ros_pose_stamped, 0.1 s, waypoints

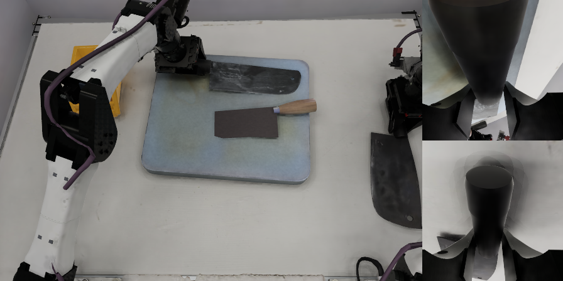R 382 -428 14, -1 1 -100, -1 -100 -1, 31. L 542 62 58, 31 -17 -93, 93 -12 33, 39. Camera 1 8 736, 43 3 -90, 1 -100 -3
right_pose: {position: {x: 0.3817, y: -0.4279, z: 0.0137}, orientation: {x: -1.000, y: 0.007, z: 0.004, w: 0.006}}
right_gripper: {position: 0.0313}
left_pose: {position: {x: 0.5423, y: 0.0617, z: 0.0578}, orientation: {x: 0.745, y: 0.642, z: 0.064, w: 0.169}}
left_gripper: {position: 0.0386}

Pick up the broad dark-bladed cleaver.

right_pose: {position: {x: 0.3817, y: -0.4283, z: 0.0137}, orientation: {x: -1.000, y: 0.008, z: 0.004, w: 0.005}}
right_gripper: {position: 0.0000}
left_pose: {position: {x: 0.5394, y: 0.0573, z: 0.0972}, orientation: {x: 0.743, y: 0.624, z: 0.081, w: 0.228}}
left_gripper: {position: 0.0000}
